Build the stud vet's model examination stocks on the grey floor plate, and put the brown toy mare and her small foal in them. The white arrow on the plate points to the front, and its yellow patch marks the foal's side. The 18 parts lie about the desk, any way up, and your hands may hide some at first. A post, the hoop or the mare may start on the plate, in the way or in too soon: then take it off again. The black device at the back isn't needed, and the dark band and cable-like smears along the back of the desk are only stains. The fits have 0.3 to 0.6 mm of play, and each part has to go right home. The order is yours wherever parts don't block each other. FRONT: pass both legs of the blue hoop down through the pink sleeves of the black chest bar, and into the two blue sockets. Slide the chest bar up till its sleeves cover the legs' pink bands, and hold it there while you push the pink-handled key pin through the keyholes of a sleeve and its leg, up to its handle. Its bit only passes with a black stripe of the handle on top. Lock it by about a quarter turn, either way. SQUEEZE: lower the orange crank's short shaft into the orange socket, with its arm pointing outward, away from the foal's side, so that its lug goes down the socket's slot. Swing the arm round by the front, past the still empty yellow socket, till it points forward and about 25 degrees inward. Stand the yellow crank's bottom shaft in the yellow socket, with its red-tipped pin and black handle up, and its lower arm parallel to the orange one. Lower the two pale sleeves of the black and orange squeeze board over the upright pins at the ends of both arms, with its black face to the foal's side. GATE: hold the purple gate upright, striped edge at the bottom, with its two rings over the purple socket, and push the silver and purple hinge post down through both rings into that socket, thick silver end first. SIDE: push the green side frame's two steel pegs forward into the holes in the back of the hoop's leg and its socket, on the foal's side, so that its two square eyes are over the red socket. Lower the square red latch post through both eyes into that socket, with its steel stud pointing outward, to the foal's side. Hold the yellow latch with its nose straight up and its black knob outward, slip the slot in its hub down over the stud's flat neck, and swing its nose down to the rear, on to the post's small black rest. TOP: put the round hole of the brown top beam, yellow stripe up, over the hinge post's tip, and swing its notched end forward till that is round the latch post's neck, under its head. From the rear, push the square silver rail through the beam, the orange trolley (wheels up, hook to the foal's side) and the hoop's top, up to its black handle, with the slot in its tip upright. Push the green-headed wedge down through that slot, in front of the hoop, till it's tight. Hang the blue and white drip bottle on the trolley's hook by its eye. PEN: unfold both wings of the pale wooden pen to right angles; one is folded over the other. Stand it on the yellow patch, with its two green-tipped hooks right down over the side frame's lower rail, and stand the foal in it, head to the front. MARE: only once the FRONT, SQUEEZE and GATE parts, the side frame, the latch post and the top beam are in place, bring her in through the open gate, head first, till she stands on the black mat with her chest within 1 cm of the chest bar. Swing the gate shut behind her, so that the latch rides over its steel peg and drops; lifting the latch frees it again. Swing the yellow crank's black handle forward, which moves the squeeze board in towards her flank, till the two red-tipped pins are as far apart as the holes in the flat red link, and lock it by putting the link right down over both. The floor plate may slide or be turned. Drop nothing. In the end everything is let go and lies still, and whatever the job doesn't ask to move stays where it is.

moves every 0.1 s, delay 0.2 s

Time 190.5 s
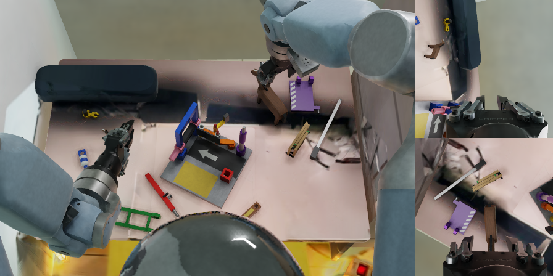C564 R544766415507599515411513456057e565633340 L463745377522548585513412546023e421624319

R527516511504511501500e504511502 L507494496505509505500
R524519512505510502500e505513502 L506494497505509506500
R522523516508511504500 L508491497507511508500e497498498
R521523509506509504500 L507493497506509507500e493499497
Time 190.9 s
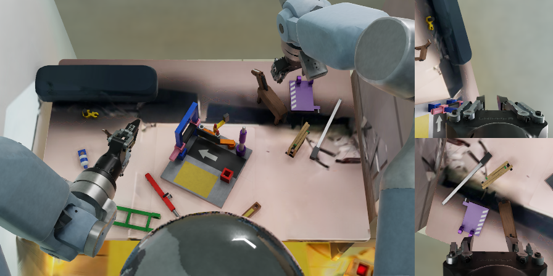C564 R552772422506597523405512473057e568638340 L466742375530543585526410536023e420624319

R520523509506509504500 L505494497505508506500
R517522513508510505500 L507493496505510506500
R519523509506509504500 L506493497505509506500
R512514504503505502500 L502496499503504504500e495498498
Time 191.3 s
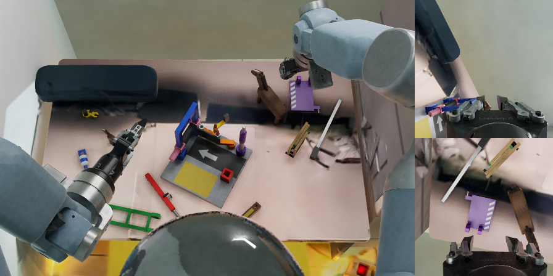C564 R559781428502594533401507487057e572645341 L470739374538540583539411524023e420623319

R509509505503504501500 L502497499502504503500e491500497
R509510507504505502500 L504496499503504502500
R512512504503505502500 L503496500503504503500
R511510502502504501500 L502498499502504503500
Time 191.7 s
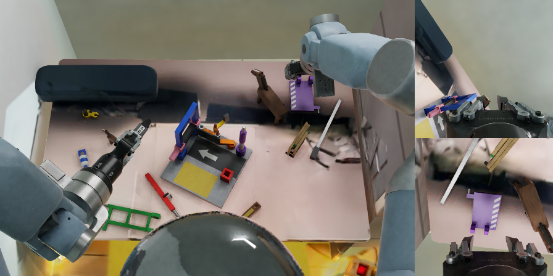C564 R561786431501593538400504494057e575651341 L472737373542538582545412517023e420621318

R508507503502503501500 L501498500502503502500
R507506503502503501500 L501498501502502502500e496499498
R507506502501503501500 L501498500501502502500e496499498
R506505501501503501500 L501497500501502501500
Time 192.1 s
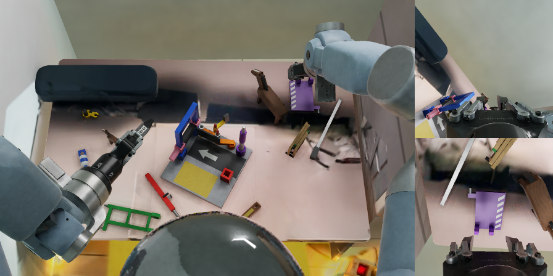C564 R564789432501591541400502498057e576654341 L473737373545538581549414513023e421620318

R507505502501502501500 L502497500502502501500
R507505501501502501500 L501499500501502501500
R506503500
R504501499
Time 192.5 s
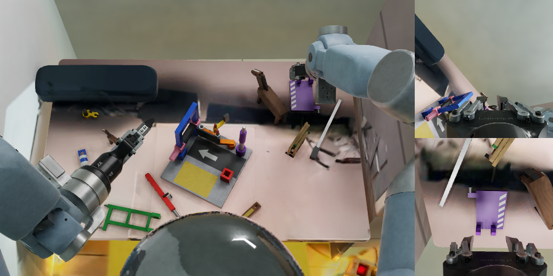C564 R565791433500591542400500501057e576656340 L473736372547537580550414510023e421620318

R503500499
R504500499
R503501499
R502501499
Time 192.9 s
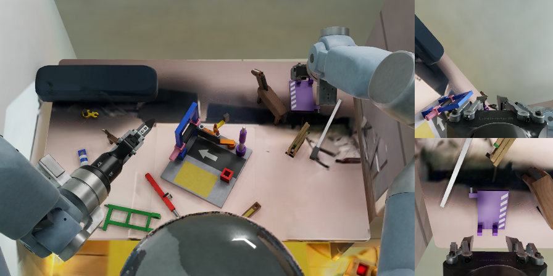C564 R565791433500590543400500501057e577657340 L473736373547537580551414510023e421620318

R502500500
R502500500
R502501499
R502501498
R502501499
R502501499
R502501499
R501501498
R501501498
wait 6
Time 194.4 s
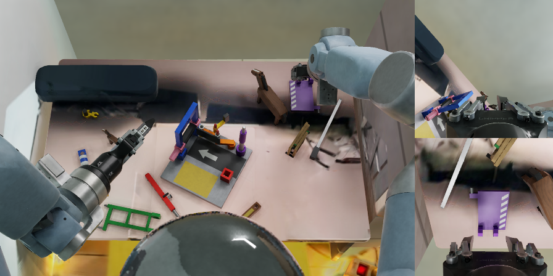C564 R566791433500591542400500502057e576658340 L473736373547537580551414510023e421620318

R501508504
R502514507
R499515506
R498511507
R497509507
R498508505
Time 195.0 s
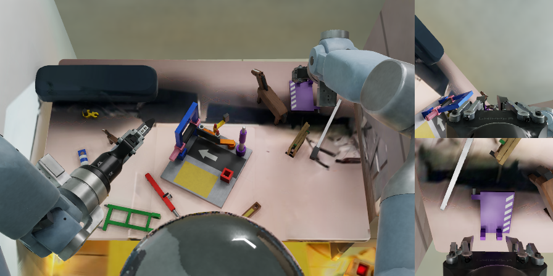C564 R567797435501591542400500502057e575663340 L473736373547537580551414510023e421620318

R497507504
R497504503
R496504503
R497504503
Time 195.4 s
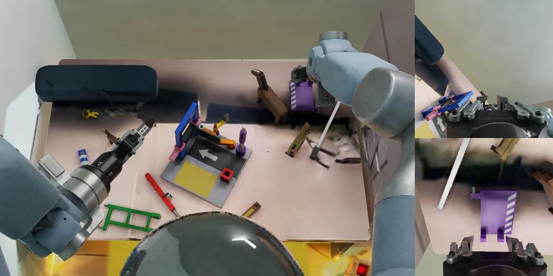C564 R567799437501591542400500502057e573668340 L473736373547537580551414510023e421620318

R497506503
R497505502
R496504502
R496501502500500500460
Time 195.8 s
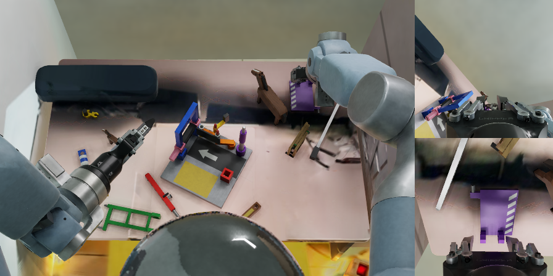C564 R567801437501591542400500502057e572670340 L473736373547537580551414510023e421620318

R496500501500500500460
R497500500500500500460
R497500500500499500460
R497500500500499501460
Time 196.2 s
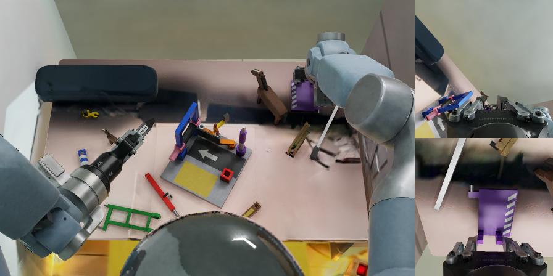C564 R567801438502591542400501502042e571671340 L473736373547537580551414510023e421620318

R497500500500500501460
hold
hold
hold
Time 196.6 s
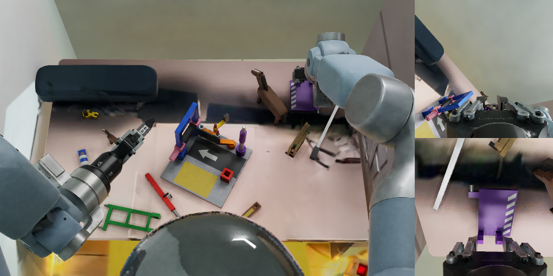C564 R566801437501591542400500502042e572667340 L473736373547537580551414510023e421620318

hold
R499486500
R499472500
R500461504
R500461501
R500456499
R500449499
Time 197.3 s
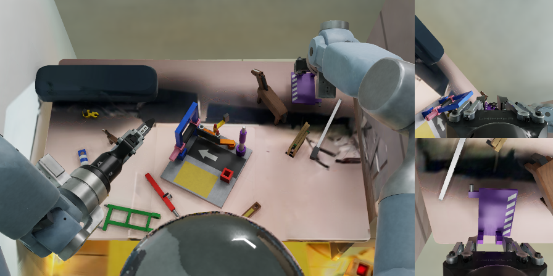C564 R566788438501590543400499502042e575657340 L473736373547537580551414510023e421620318

R498444499
R496445497
R480457488498503503490
R467468481497507506490
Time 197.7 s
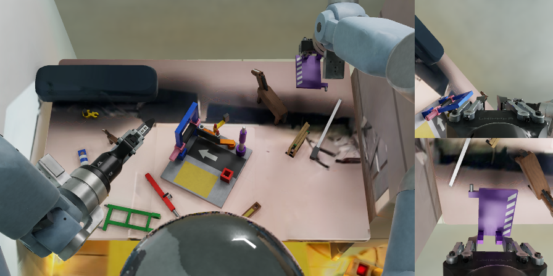C564 R565767437501591542400500502042e580641338 L473736373547537580551414510023e421620318

R460484479496506507490
R464494481497506507490
R468500482497506506490
R466500482497505506490
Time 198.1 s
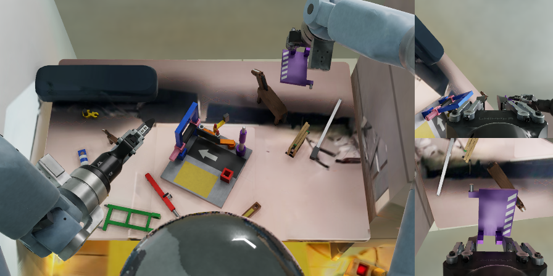C564 R553759429497592538401491514042e581632336 L473736373547537580551414510023e421620318

R466498483498506506490
R465498482498506506490e492492500
R466498482497505505490e492492501
R468497482497505505490
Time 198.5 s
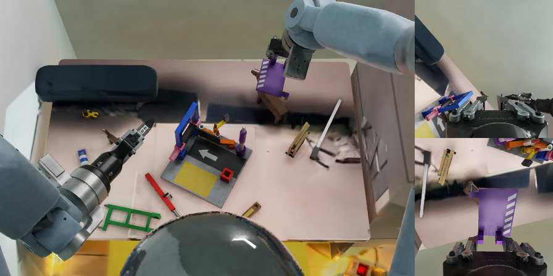C564 R539759421492593535404483524042e580630335 L473736373547537580551414510023e421620318

R467497483498506506490
R466494483498505506490
R467493482497505505490
R467491483497505505490
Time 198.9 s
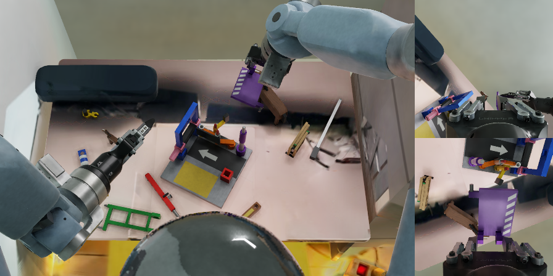C564 R527758414488594532409477533042e579628335 L473736373547537580551414510023e421620318

R466490483498505506490
R467489483498505506490
R467489482497505505490
R467489483497506505490
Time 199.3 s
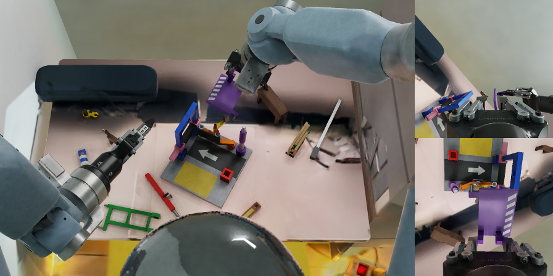C564 R515754406483594529414471542042e578626335 L473736373547537580551414510023e421620318

R467489483498506506490
R471490484498505505490
R480494489499502503490
R483494493499502503490
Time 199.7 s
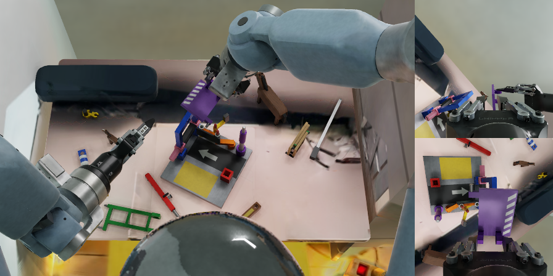C564 R503750399478594527421467552042e577625335 L473736373547537580551414510023e421620318

R484495493499503503490
R484494493499502503490
R487496493
R490496496500501501490
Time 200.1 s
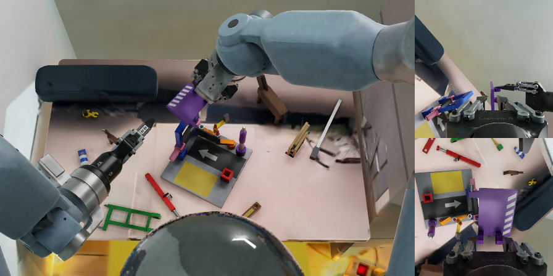C564 R497748395476594526424465555042e576625335 L473736373547537580551414510022e421620318

R491497496500501501490
R492497496500501501490
R493497497500501501490
R492497498500501501490
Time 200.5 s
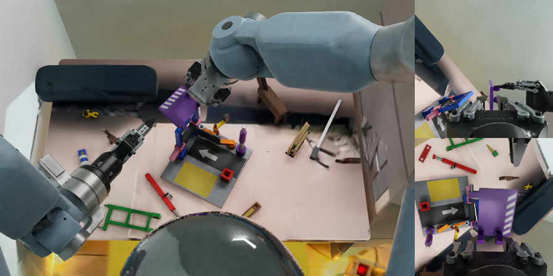C564 R494747393475593526426464557042e576625335 L473736373547537580551414510022e421620318

R492497498500501501490
R493498498
R496499499
R498499500
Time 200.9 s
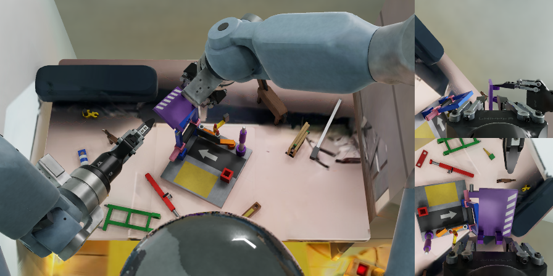C564 R492747392474593526427464558042e575624335 L473736373547537580551414510022e421620318

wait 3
L504502506500501500500
L507504512499502500500
L508504512
L507503510
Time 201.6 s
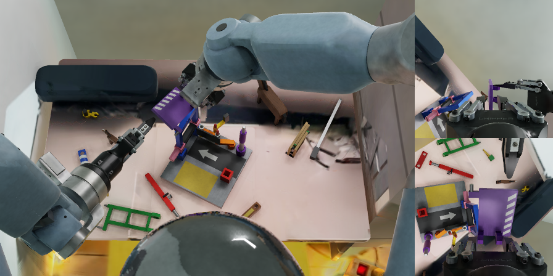C564 R491746392474593526427464558042e575624335 L474737376548538579551415510022e422620318

L506504507
L505504506
L503502503
L503502503e496502500
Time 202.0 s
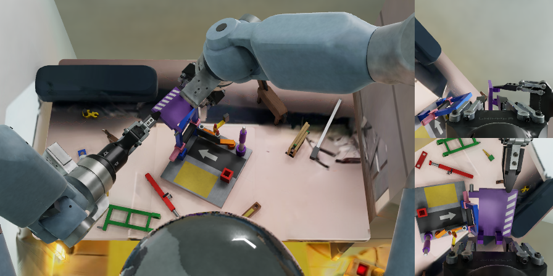C564 R491746392474593526427464558042e575624335 L476738378548538579551415510022e424621319

L504503505e496503500
L505502506
L504502505
L503502503
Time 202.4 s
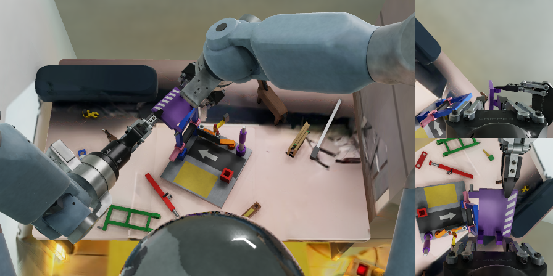C564 R491746392474593526427464558042e575624335 L477739380548538579551415510022e423622320

hold
L501500500499501500477
L501500499499501500477
L499499501501500500487
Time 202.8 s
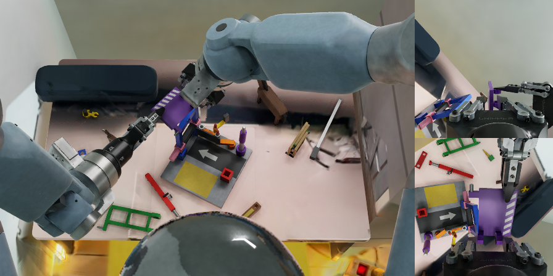C564 R491746392474593526427464558042e575624335 L478739381549538578551414510010e424622320

L499500500500500500494
L499501500500500500494
L499501500500499500494
hold
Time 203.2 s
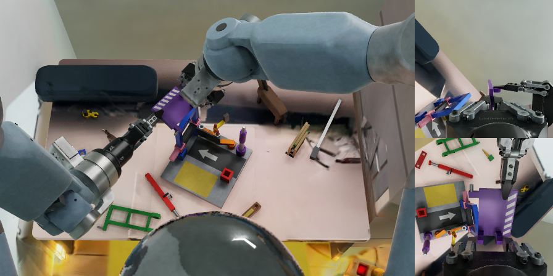C564 R491746392474593526427464558042e575624335 L478739381549538578551414510007e424622320

hold
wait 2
R500501499499500501514
R500501499499500501512
R501500500500500500511
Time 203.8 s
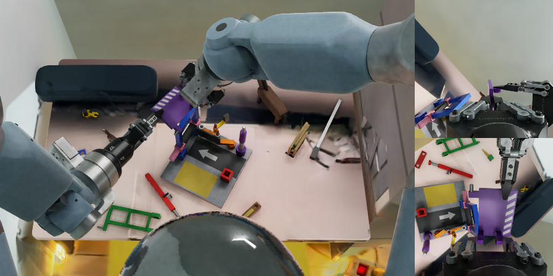C564 R491746392474593526427463558042e575624335 L478739381549538579551414510007e424622320

hold
hold
hold
hold
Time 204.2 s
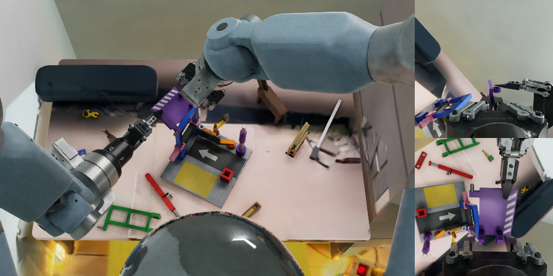C564 R491746392474593525427464558053e577623334 L478740381548538579551415510007e424623320

R504487496
R508474492
R510477488504507500469
R510489484507513498469
R509500475507514497478 L508504497496500493493
R509502477508514498494 L516510493492499487493
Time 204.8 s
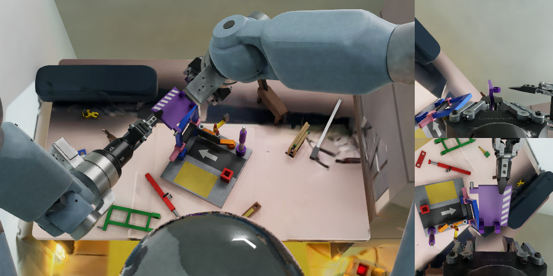C564 R496739389479592534433461563028e580619332 L478740381548538579551415510007e423624320

R512504473508514498500 L519513492490499485493
R515506469509514499500e462464493 L519513493490499484493
R517508466507509500500e452451487 L515511495492499487493e486521502
R531504473509506498500e462459485 L513510495493499489493
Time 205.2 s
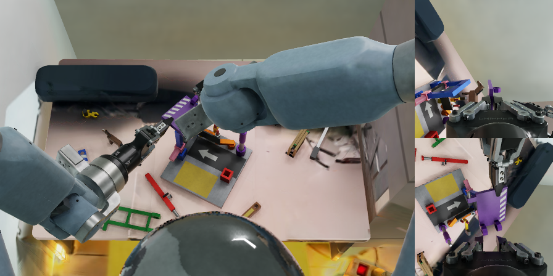C564 R500740379488587548448453572023e578615330 L485744378556537575532408522007e419629321

R533506471507504499500 L513509496493499490494
R517506479503502500500 L508505498496499494493
R515508479503500503500e496496498 L508506498496499493493
R520507479507499507500e504502501 L512509496493499490493
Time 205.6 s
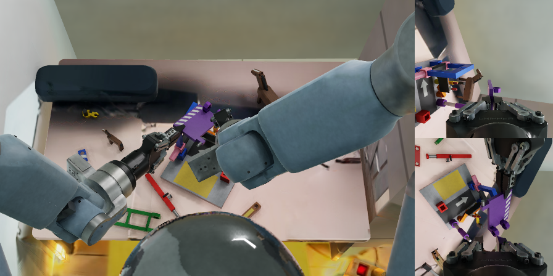C564 R510742370492582557453446570023e568605326 L490747376560535572519406530007e416636321

R525511473506499505500 L511510496493499490494
R516513479506501509500 L513510495493498489494
R507513488507501512500e505527516 L515511494492498487493
R506513490504501508500e488514512 L512508496494499491493
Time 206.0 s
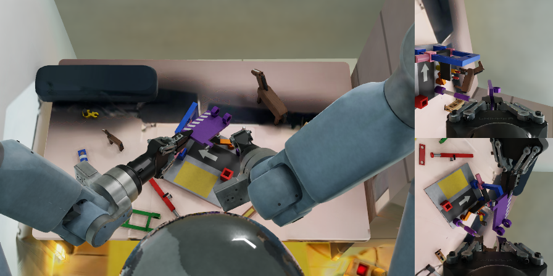C564 R516743365481572567460432562023e570608328 L495750374564532570504408538007e414642322

R503510496504501506500 L508506499495499493494
R499507500505501507500 L509506498495499492494
R501509500503501506500e495518510 L508508497495499493493
R501507501503501506500e490513508 L506506498496499494493
